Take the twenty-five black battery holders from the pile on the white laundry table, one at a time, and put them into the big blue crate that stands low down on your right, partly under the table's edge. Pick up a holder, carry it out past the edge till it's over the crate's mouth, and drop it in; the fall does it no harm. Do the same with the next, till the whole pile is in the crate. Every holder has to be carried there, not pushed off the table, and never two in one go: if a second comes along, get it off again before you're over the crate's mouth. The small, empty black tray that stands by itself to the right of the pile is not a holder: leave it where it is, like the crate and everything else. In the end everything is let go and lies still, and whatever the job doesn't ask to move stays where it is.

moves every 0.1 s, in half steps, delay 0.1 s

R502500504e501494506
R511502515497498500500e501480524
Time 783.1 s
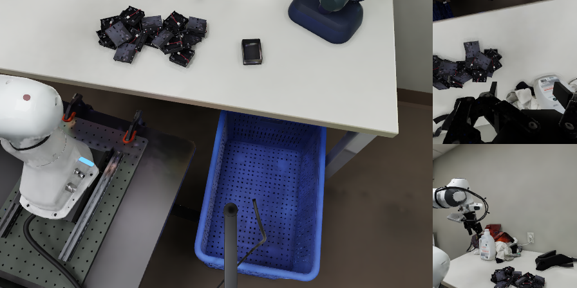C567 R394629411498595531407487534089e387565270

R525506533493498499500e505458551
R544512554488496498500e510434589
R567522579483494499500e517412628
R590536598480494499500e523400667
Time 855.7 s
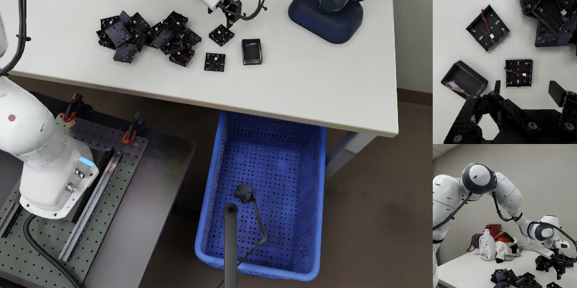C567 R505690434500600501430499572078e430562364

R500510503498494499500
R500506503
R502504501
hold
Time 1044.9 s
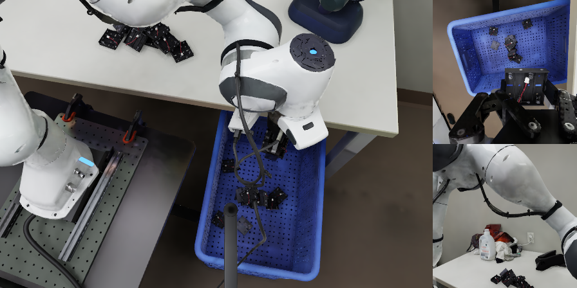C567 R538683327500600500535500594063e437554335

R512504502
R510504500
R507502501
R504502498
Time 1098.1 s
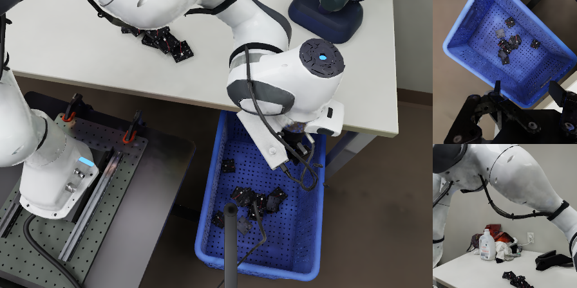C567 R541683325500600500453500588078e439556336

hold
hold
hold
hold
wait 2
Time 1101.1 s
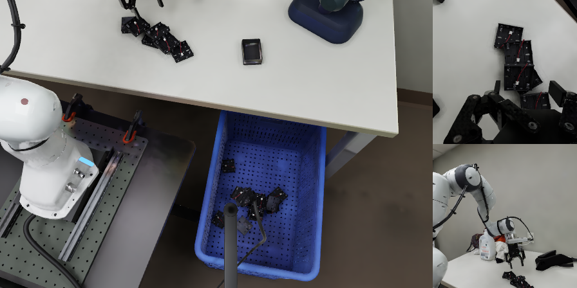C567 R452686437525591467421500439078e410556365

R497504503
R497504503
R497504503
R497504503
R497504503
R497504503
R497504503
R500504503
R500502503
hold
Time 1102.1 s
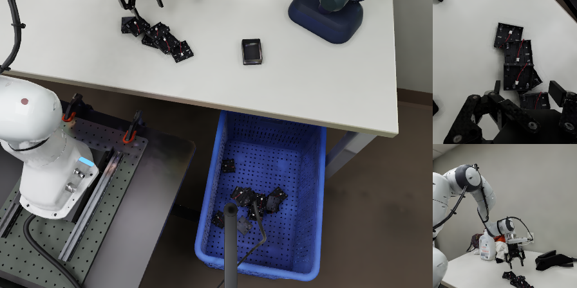C567 R452687437525591467421500438078e410556365

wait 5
R503528497502500501500
R505550494
R508560494503498500500
R512564489
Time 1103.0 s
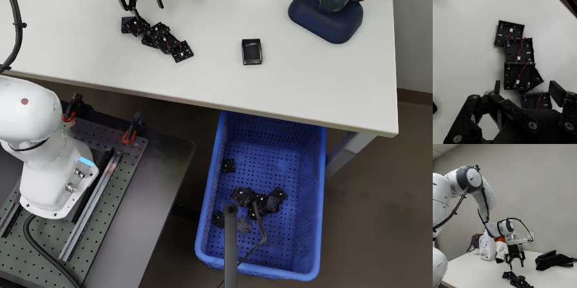C567 R452690437525591467422499438078e411557366

R516556484
R516544484
R516534484
R511528486
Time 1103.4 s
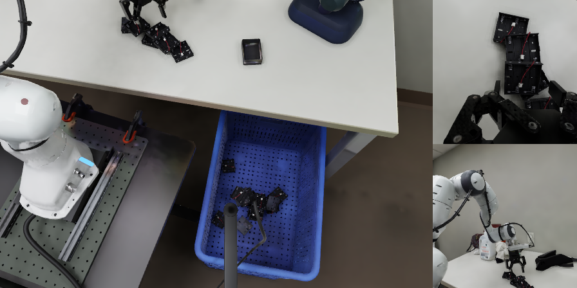C567 R453698436525591467422498437078e412560370

R511524486505502497500
R509520486505502497500
R509518486505502497500
R509518486
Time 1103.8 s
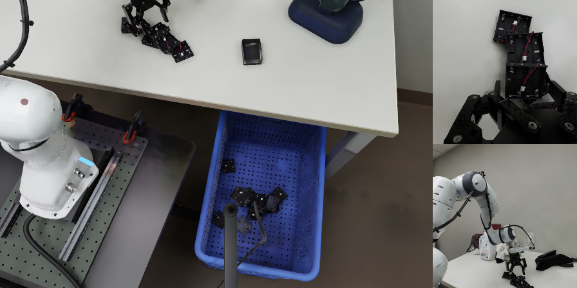C567 R454701436525591468423499437078e413561372

R509518486
R507514488
R506508489
R505504491
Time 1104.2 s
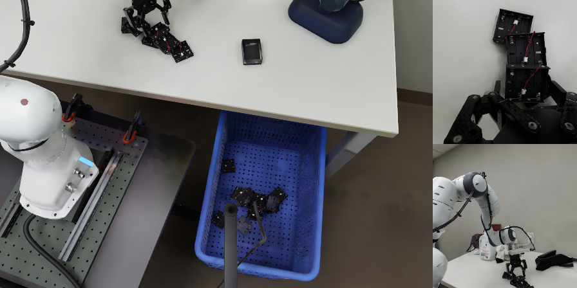C567 R454703435525591468423499437078e413561372

R504502493
R504502493
R505502491
R504502493
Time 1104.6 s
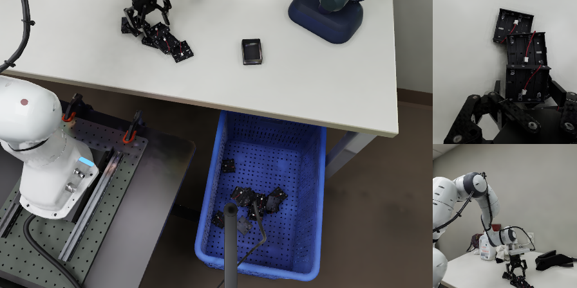C567 R455703435525591468422500437078e413561372

R504500493
R501496496
R500494497
R498492499
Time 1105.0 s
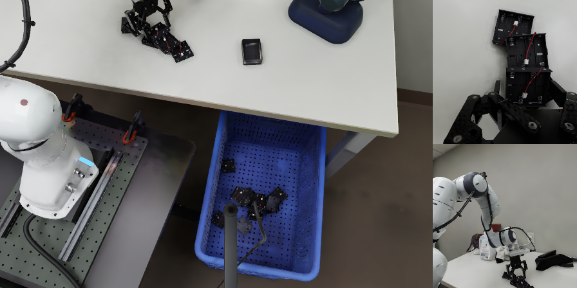C567 R455704434526591469422501438078e414561372

R498492499
R498494499
R498496499
hold
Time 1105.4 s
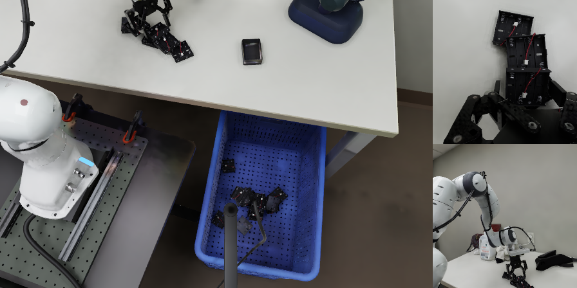C567 R455704434526592469422501438078e414561371

hold
hold
hold
R500500500499500502460
R499500502499500502460
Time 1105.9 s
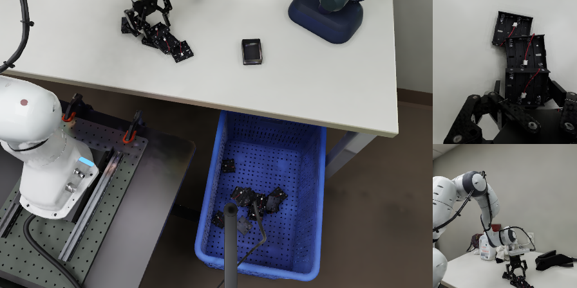C567 R455703434526592469422501438076e413561371

R499500502499500502460
R499500502499500502460
R500500500499500502460
R500500500499500502460
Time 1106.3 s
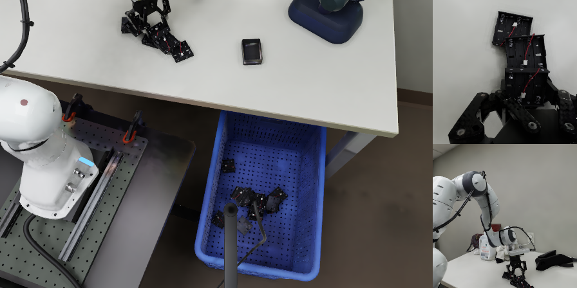C567 R455703434526592469422501438063e413561371

R500500500499500502460
hold
hold
hold
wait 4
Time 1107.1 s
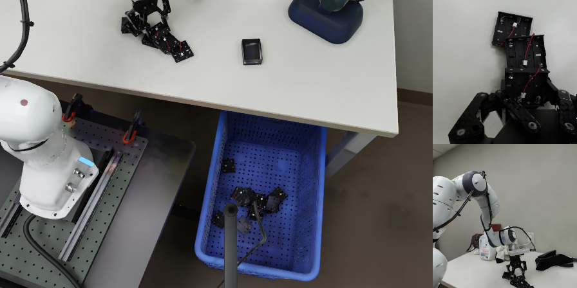C567 R455703434526592469422501438063e414561371

hold
R495456506
R492412509
R492396509
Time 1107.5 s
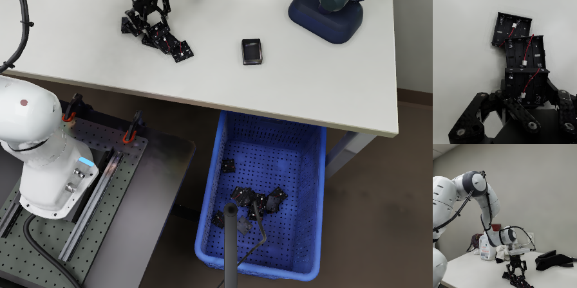C567 R455702434525591468422500438063e413560370

R494396508
R494430501
R495464496
R495490493
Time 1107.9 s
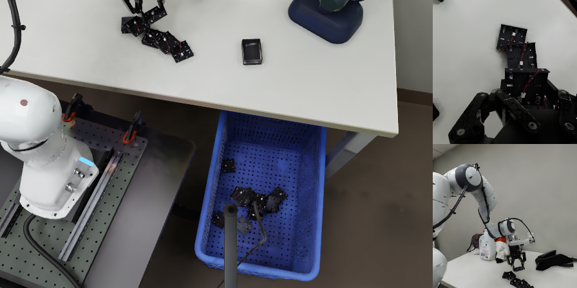C567 R455688436525592469422500438063e411556364

R496502492
R495504493
R498502496
hold
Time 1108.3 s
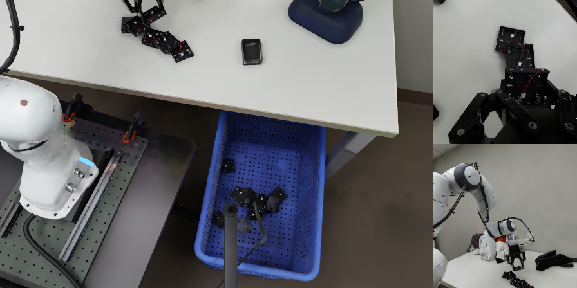C567 R454688435525591468422500438063e411555363

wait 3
R518500494503508500490e504498495
R571502468509530502490e522500492
R645506425513562506490e548500483
R725508369522598508490e575502469
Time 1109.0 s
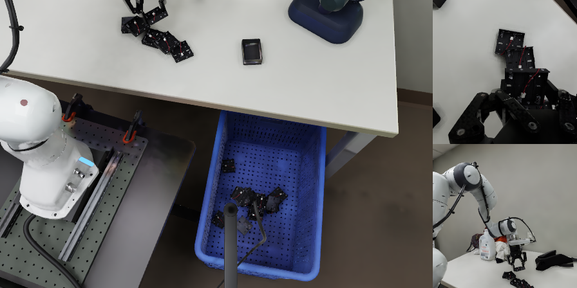C567 R458688433522592468418500443063e413555363

R688508388519582505490e564502472
R722506343524600502490e576504461
R736502295528620500490e582504448
R676502339523596498490e561504460
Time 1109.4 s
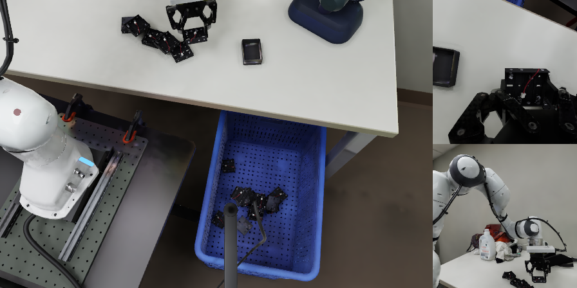C567 R494688408501596473400500494063e424555356

R703498276524612493490e570506443
R701492228526624488490e567506434
R649494291519596490490e552508449
R646488244517602486490e551508441
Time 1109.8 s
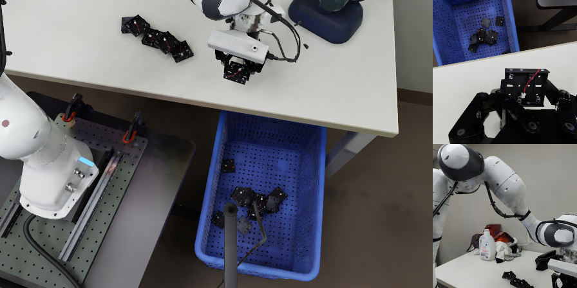C567 R520687375493599486410500544063e432555348

R621486240517602483490e545508442
R587490313511576486490e535508461
R570490314509570486490e530510463
R550494370505550491490e526510478
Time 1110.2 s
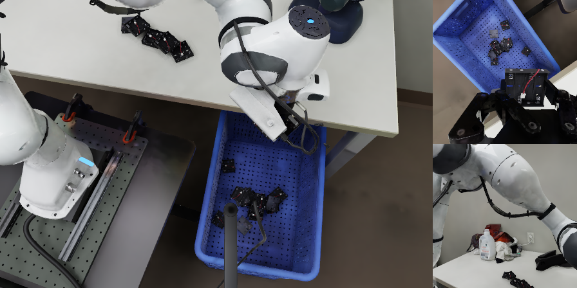C567 R535684337497600498439499579063e437555338

R538500425502534494490e522510489
R528504466498520496490
R524506493497510497490
R520508504496506499490
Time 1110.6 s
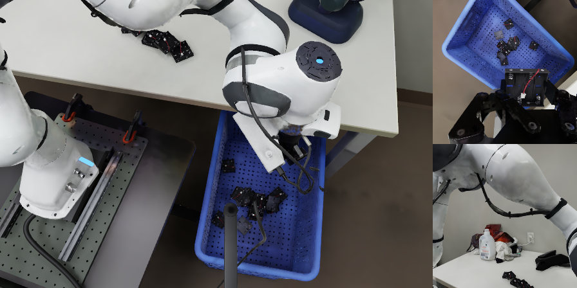C567 R538682324500600502453498588063e438555334

R519508502496506499490
R518508500496506499490
R518508497
R514508496
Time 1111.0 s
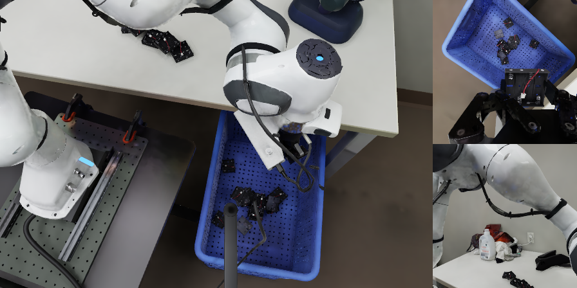C567 R540683325500600501455499589063e438555335

R509506495
R505504494
R501500496
R498498496
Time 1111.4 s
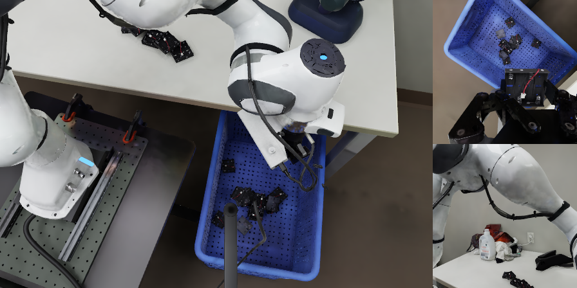C567 R541684325500600500455500589063e440556336

R497496497
R497496497
R496496499
R497496500
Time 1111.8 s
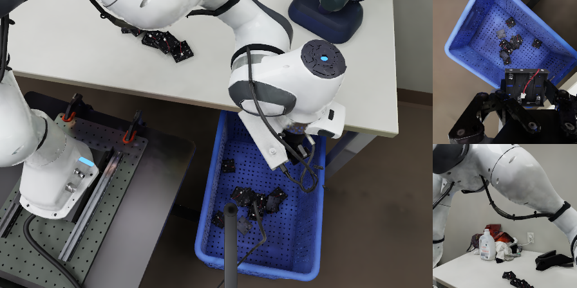C567 R541684324500600500455500590063e440556336

R496498502
R496496502
R496496502
R496496502
R496496502
R496498502
R496498502
R496500502
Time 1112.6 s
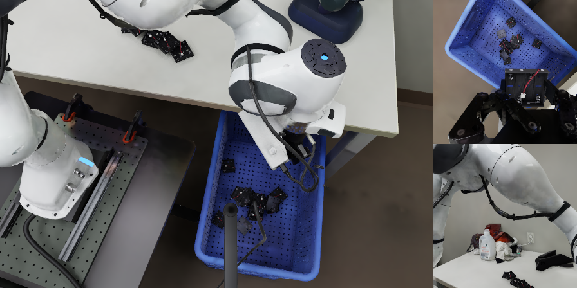C567 R541683324500600499455501589063e440556336

R494500501
R494502501
R494502501
R496502499
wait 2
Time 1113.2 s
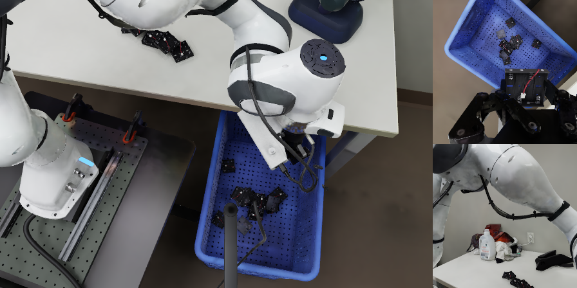C567 R541684324500600500455500589063e440556336

R500496500500500500515
R500494500500500500515
R500496500500500500515
R500498500500500500508
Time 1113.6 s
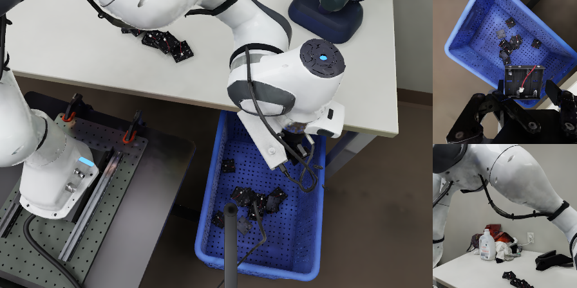C567 R541683324500600500455500589074e440556335

hold
hold
hold
hold
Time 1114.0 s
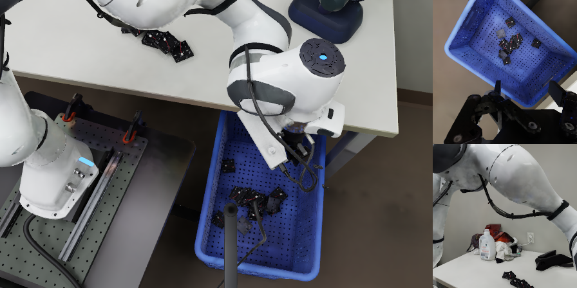C567 R541683324500600500455500589078e439556335

R496502517502498501500e499500504
R484506570502496501500e490496512
R460510646502492504500e477492522
R426514729502488504500e459486534
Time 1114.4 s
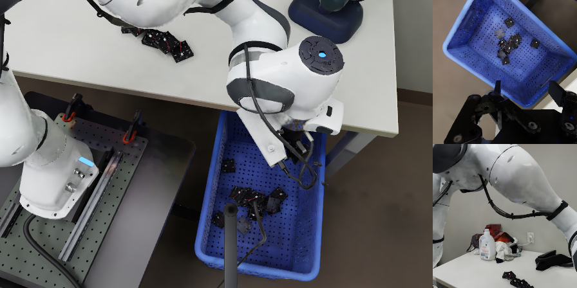C567 R540683328500600500454500589078e439555336

R435510690500490503500e463486529
R404510721500488500500e451482532
R364510741500486500500e440480529
R388508680501490498500e451482519
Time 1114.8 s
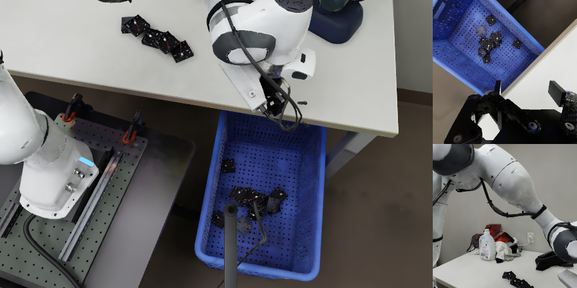C567 R528685362497600501448498585078e433554341

R344506706501486498500e439480517
R307504706500484497500e430478512
R347502651500488497500e445482507
R316500654501486496500e438482503
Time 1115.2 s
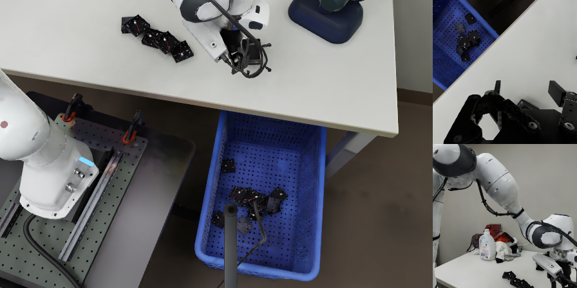C567 R505687395496600500441498581078e425551345

R303500636502486494500e439482496
R290500623502486494500e438482493
R302500602502486494500e444484490
R357500561501490496500e460488488
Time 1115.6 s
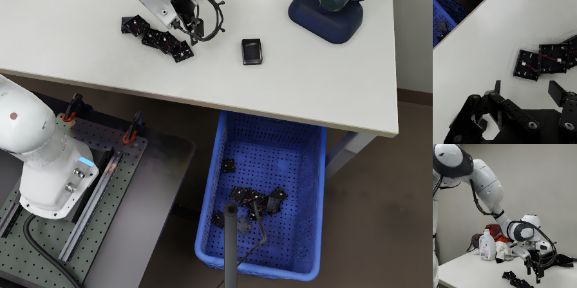C567 R475687417498600499434499575078e417549346

R426500524e479492491
R480500502
R505502494
R509502495
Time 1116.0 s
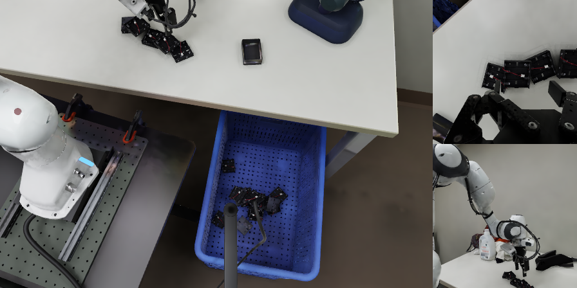C567 R460686423500600499431500572078e412548345

R508504496
R506504499
R506504499
R503502500
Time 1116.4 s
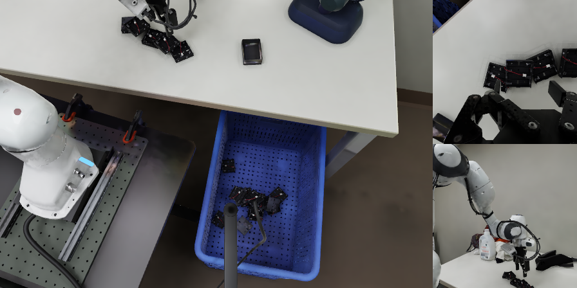C567 R461686423500600500431500573078e412548344

hold
hold
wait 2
R502530504
R504554508
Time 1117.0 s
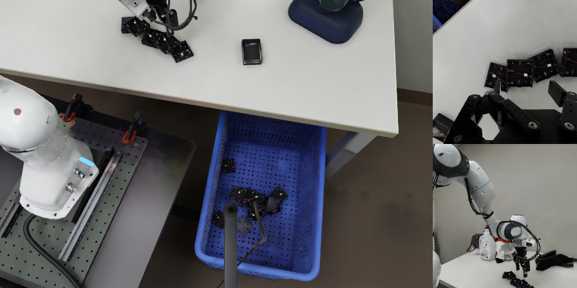C567 R461686423500600500432500573078e412548345

R504564508
R504570508
R502566510
R502558510
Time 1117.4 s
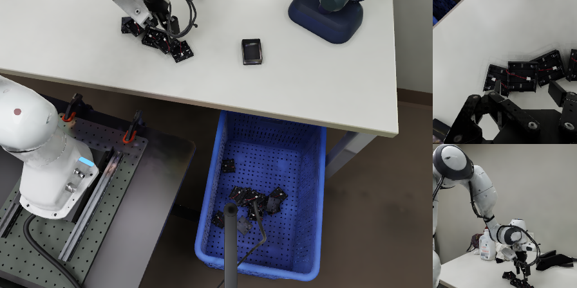C567 R462693422501600500432501573078e414549349

R501548511
R503540513
R501534514
R501528514
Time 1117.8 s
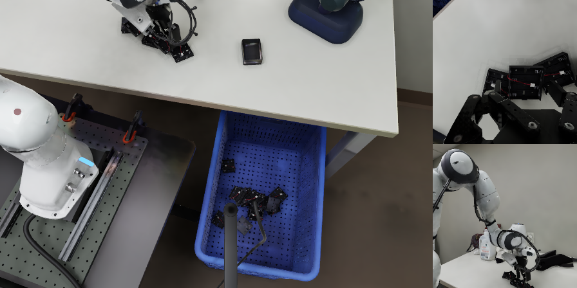C567 R462699422501600500432501573078e416552353

R501528514
R501528514
R501526514
R500522516
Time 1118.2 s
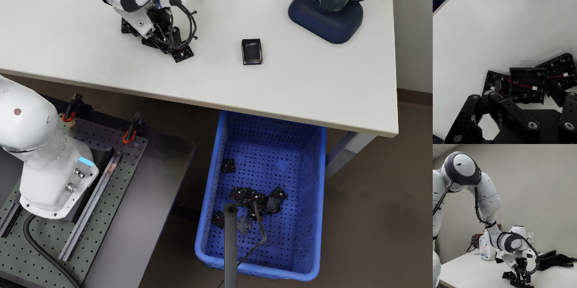C567 R462702422501600500432501574078e417553355

R500516516
R500512516
R500510516
R500510516
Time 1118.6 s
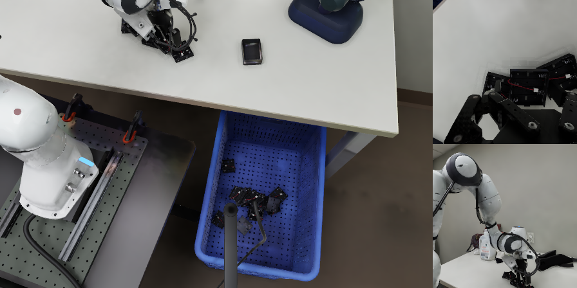C567 R462703422501600500433501574078e418553356

R501510514
R502508510
R502506504
hold
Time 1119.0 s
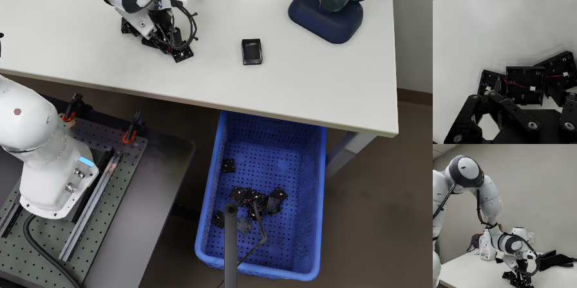C567 R462705424500600500432500573078e418554358

hold
R501496496
R501496496
R501496496
R498496496
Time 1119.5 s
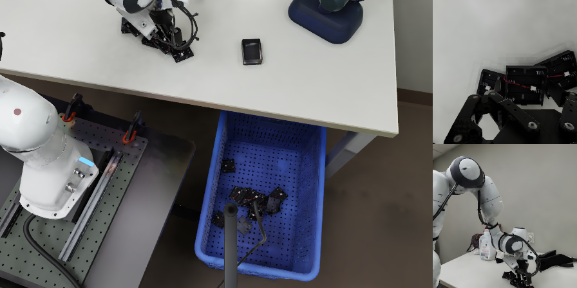C567 R462705424500600500432500573078e419555359

R498496496
R497496497
R497496497
R497496497
R497496497
R498496496
R498496496
R498496496
R498496496
R497498497
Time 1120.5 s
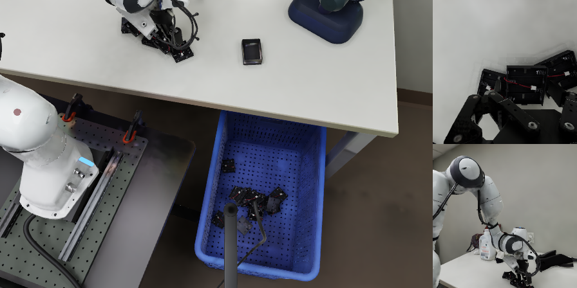C567 R462705424500600500432500573078e419554359

hold
hold
hold
hold
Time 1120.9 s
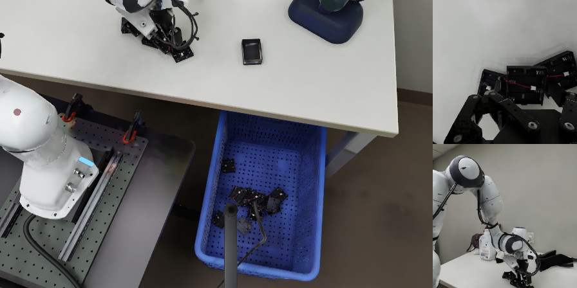C567 R462705424500600500432500573078e419554358

hold
hold
R502500501501500498460
R502500501501500498460
